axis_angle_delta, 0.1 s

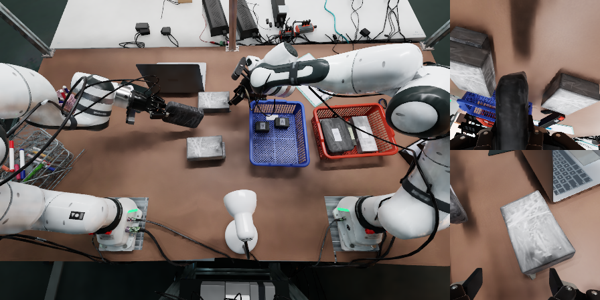R 532 14 126, 1 58 -82, 91 -34 -23, 84. L 433 292 176, -1 -80 -60, 95 18 -26, 34. Camera -11 34 933, 32 2 -95, 0 -100 -2

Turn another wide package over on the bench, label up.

right position: -2.8 -0.3 0.8; rotation: 0.22 0.55 -0.81 11.1; gripper: 8.9
left position: 0.4 -0.1 -0.2; rotation: 0.02 -0.80 -0.60 33.7; gripper: 0.0
